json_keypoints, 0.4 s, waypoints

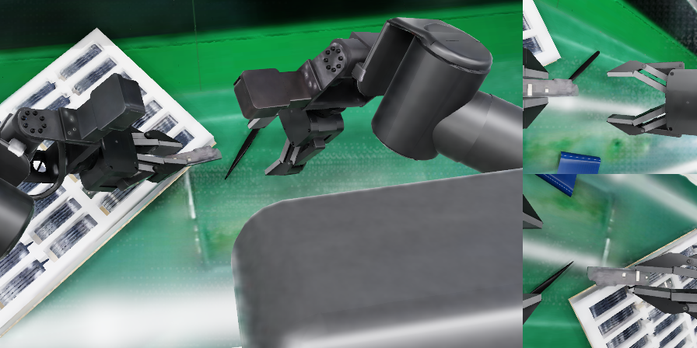R 382 19 83, -7 51 -86, 97 22 6, 62. L 372 146 104, 13 -70 -70, -98 -18 -1, 19. Camera 45 66 881, 35 -4 -94, -11 -99 0
{"right": {"points": [389.8, -42.6, 186.2, 342.1, 10.0, 81.1, 421.8, 27.9, 85.8]}, "left": {"points": [356.0, 230.6, 188.4, 352.9, 142.9, 104.3, 390.9, 149.7, 104.7]}}

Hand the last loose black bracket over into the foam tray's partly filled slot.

{"right": {"points": [414.4, -22.0, 182.8, 367.8, 1.8, 67.4, 440.7, 38.1, 74.3]}, "left": {"points": [335.1, 276.9, 179.2, 360.6, 193.6, 96.0, 378.9, 201.6, 96.0]}}
